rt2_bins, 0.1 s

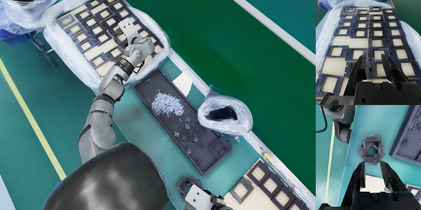R 141 -167 70, -8 25 -96, 95 32 0, 33. L 289 476 96, -4 81 -58, 100 5 -1, 34. Camera 107 16 663, 19 25 -95, 80 -61 0

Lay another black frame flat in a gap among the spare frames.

0 128 128 128 128 128 128 149 128 128 128 128 128 128 143
